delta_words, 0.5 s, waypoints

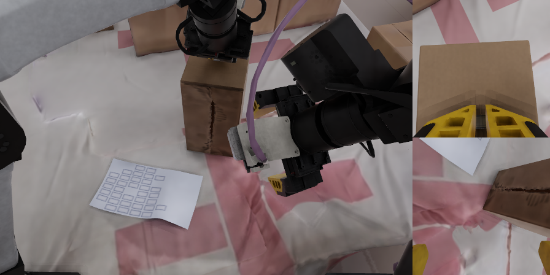R 91 382 272, -42 83 35, -27 -49 83, 94. L 25 334 441, 11 83 55, 98 2 -21, 8. Camera 554, 0 80 60, 100 0 0

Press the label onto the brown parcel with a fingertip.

R right 0 tipaway 0 open 1 L left 2 up 2 near 2 tipaway 0 close 1
